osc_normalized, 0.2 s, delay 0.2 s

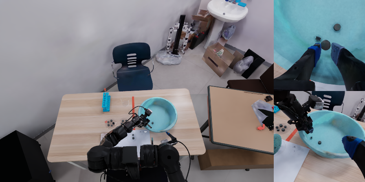R 171 -172 225, 95 27 -18, 30 -95 12, 94. L 341 -106 83, 35 -39 -85, -73 -68 0, 15. Camera -147 -27 1238, 56 -1 -83, -5 -100 -2

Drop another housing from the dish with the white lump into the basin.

[0.000, 0.000, 0.000, 0.000, 0.000, 0.000, -1.00, -0.009, -0.009, 0.000, -0.001, 0.003, -0.011, 0.37]
